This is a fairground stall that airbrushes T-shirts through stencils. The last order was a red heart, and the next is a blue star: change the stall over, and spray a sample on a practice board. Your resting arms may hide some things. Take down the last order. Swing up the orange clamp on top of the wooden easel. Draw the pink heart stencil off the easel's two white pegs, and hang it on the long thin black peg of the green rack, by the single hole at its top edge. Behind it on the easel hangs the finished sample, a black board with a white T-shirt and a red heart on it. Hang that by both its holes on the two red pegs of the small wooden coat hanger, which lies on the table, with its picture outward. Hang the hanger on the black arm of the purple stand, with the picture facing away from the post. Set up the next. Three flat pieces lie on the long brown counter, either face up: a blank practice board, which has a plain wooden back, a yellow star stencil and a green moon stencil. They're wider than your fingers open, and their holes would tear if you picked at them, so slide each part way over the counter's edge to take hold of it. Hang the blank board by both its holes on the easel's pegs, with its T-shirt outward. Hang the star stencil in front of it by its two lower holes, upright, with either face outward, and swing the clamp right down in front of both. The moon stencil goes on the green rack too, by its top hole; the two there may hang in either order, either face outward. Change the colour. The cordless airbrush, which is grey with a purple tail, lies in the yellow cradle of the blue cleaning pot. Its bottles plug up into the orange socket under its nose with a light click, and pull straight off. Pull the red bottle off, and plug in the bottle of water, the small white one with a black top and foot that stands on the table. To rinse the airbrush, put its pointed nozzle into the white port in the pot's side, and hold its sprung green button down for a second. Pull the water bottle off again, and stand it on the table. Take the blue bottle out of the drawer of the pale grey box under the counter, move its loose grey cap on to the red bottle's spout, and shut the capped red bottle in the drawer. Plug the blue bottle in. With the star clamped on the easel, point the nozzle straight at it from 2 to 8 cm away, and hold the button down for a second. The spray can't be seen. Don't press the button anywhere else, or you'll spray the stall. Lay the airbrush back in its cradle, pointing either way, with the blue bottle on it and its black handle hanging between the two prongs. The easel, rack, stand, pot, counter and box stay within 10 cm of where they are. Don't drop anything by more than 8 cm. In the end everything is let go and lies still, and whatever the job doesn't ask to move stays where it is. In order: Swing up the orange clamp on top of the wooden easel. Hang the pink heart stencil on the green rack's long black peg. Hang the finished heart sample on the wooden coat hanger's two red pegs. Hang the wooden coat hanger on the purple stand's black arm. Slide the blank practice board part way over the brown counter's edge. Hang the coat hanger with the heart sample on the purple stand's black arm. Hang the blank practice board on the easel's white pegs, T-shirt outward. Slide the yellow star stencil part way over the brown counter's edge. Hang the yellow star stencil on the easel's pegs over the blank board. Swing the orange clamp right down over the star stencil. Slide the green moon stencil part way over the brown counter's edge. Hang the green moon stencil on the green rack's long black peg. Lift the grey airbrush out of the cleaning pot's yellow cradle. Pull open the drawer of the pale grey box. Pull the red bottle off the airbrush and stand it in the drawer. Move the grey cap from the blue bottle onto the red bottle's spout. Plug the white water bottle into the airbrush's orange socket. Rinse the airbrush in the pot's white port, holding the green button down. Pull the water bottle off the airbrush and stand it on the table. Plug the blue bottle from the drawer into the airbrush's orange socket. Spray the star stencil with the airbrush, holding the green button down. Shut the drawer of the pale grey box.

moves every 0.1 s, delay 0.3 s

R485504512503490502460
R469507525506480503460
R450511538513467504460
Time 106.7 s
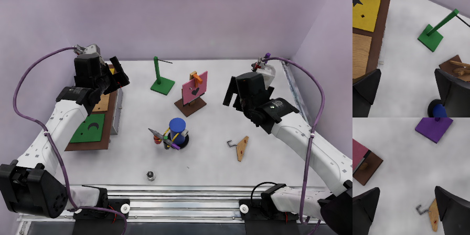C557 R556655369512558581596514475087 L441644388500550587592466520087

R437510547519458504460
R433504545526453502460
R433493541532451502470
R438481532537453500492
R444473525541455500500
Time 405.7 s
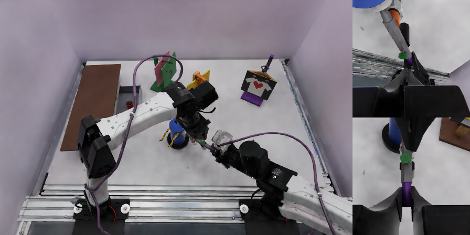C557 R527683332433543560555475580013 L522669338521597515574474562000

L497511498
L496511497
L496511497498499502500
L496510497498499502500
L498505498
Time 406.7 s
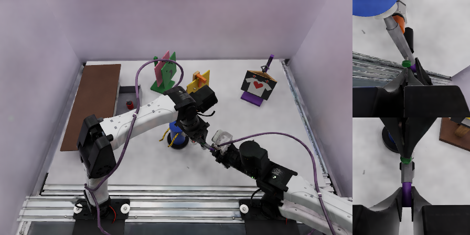C557 R527683332433543560555475580013 L522673338519597514574476563000

L501504501500501500500
L501506501
L502507501
L501509502
L502509502
L501509502499501501500
L501510502
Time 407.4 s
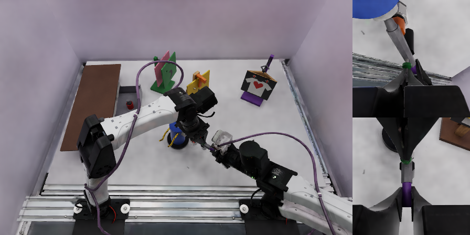C557 R527683332433543560555475580013 L522675338520597514574476563000

L501509502
R499498501 L500508502
R499497501 L500507503
R498497502 L499506503
R498497502 L499506502
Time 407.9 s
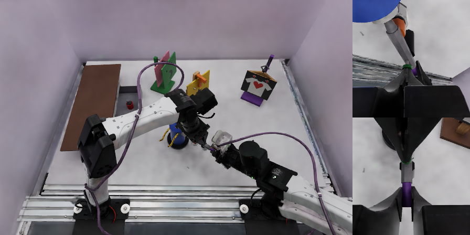C557 R528684332433544560555475580013 L522676338520597513574476563000

R498497502 L499506502
R498497502 L499506502
R499497501 L499505502
R498497501 L499503502
R498497501 L499502501
R498497501 L498501501
R498497501 L498501501
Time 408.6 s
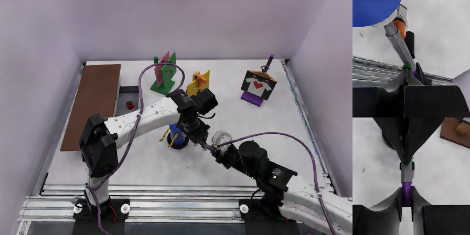C557 R528684332433545560555475580013 L522678338520597513574477563000

R498496501
R498496501
R499497501
R499497501
R499497501
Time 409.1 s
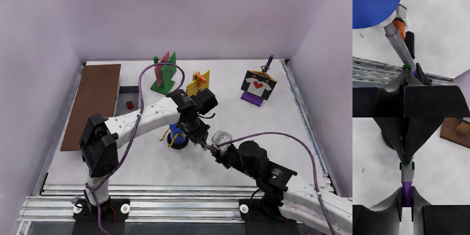C557 R528684332434545560555475580013 L522678338520597512575477562000

R499497501
R499497501
R499497501
R499497501 L497489495
R499497501 L496478491
R499497501 L495474490
R499497501 L494470490500500501500
L497472491
R503503500 L500474493501501498500
R503503500 L501478493
R502503500 L503479495501501497500
R502503499 L504479495502500496500
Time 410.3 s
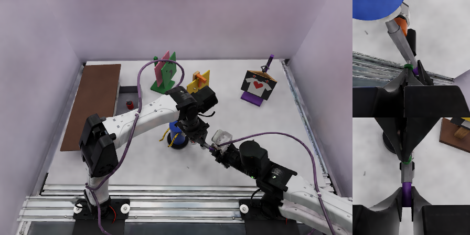C557 R527683332432542560555475580013 L521675338517598512575480563000

R502503499 L505479496502500496500
R502503500 L506479496502501496500
R502503499 L506479496502501496500
R502503499 L505481497502500496500
R502503499 L503486497502500497500
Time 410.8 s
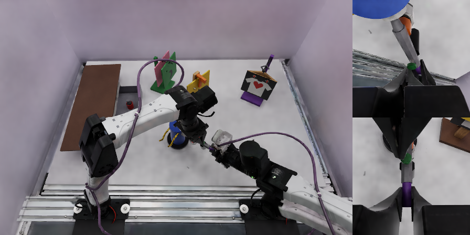C557 R527683332432542560555475580013 L520674337516598511575481563000

R502503499 L501491496
R502503499 L501493497
R502503499 L501494499
R502503499 L501498500
R501503500
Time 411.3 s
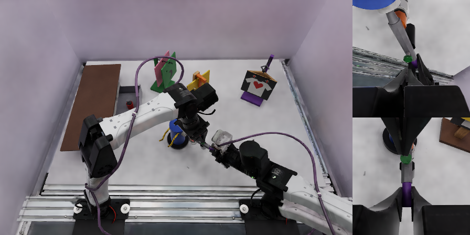C557 R527683332432542560555475580013 L521670337518598512575478562000

R501503500
R501503500
R501503500
R501502500
R501503500
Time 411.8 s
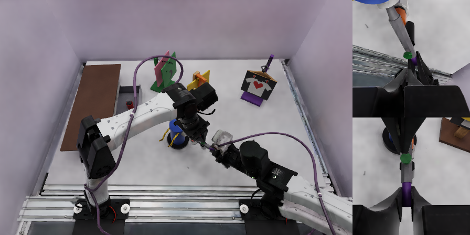C557 R527683332432542560555475580013 L521669336519597513575477563000

R500502499
R500502499
R500502499
R500502499
R500502499
R500502499
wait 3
R506511494498499496490 L491493509501497499540
R511520489496497494490 L482486517502494499540
R513519488496497495490 L475477521503491498540
R513516488497497496490 L471469522504490497519
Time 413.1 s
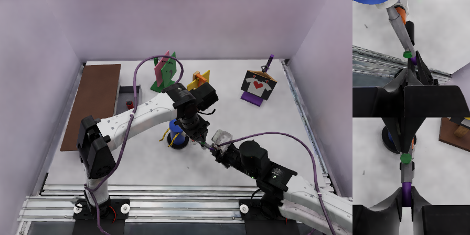C557 R527683332433543560555475580013 L521669337519597513575477563004

R513516488498497496490 L468465519504490496515
R515519487497498496490 L469465515504491496507
R515513488498498497490 L469466513503491496500
R514506489499499499490 L468468513503491497500
R510492497504500501490 L465466512503490497500
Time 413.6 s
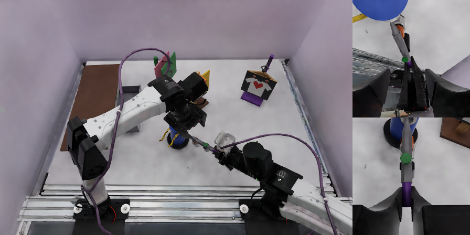C557 R530683330432544559553474581013 L514661343522596519568471567056

R506481504508502502490 L462465512503489497500
R500461513513502501490 L456464510503488496500
R494441519517502501490 L452465508503487496500
R481427524519499499490 L462472508504489496500
R470425526519496497490 L476480509505492495500
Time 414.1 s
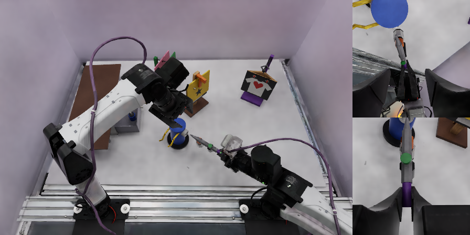C557 R533680328432540561554472579013 L504649349525593527558463573056

R455445526513494496490 L492498510503496497500
R448461525508494496490 L500513512
R451473520506495498490 L502521510
R458474516506496502490 L501521508498499501500
R475475510507498505490 L500514507
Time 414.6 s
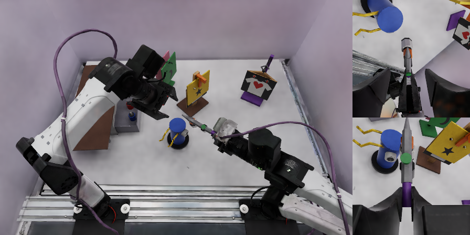C557 R524658337431534564550459576013 L493638352528589536548454575056

R487478506506499505490 L500507506
R495483503505500504490 L499506506
R497487502504500504490 L498506505
R497489501504500503490 L498507505
R497492501504500503490 L498507504
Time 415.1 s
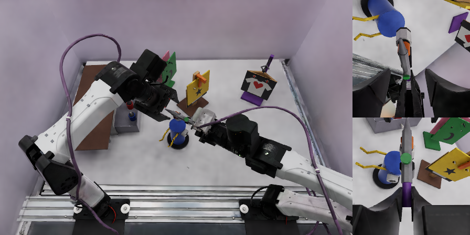C557 R512654342430536561546456578013 L494642353528589536548455575056

R497492501503500503490 L498506504
R498494501503500502490 L499504502
R500497500 L501502501
L502502500
L502503500
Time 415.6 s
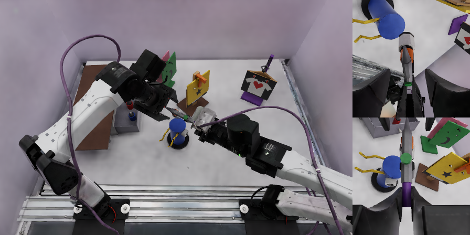C557 R511651342429532562547455576013 L493643354527589536547455576056

R501502499 L501503500
R501503499 L501503500
R501503499 L501502499
R501503499 L501502499
R501503499
R501503499
R501503499
R501504499
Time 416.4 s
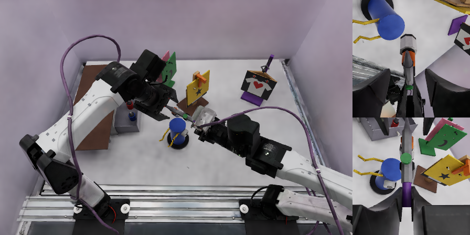C557 R511650342429531563547454575013 L493644354527589536547455576056

R500503500
R500502500
hold
hold
L503506503
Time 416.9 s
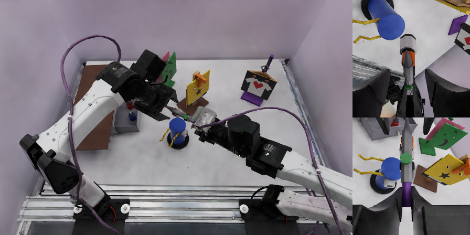C557 R511650342429531563547454575013 L493644354527590535547456576056

L505511506
L506516509
L507517510500501500500
L507514510
L506511510
L505508509503501498500
L504507508503501498500
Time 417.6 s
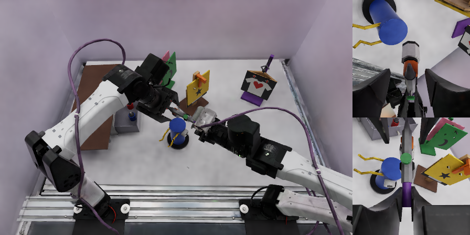C557 R511650342429531563547454575013 L495650355526591533548458577056

L503505507503501498500
L503502507503500498500
L502500506503500498500
L501500505503500499500
L501499504
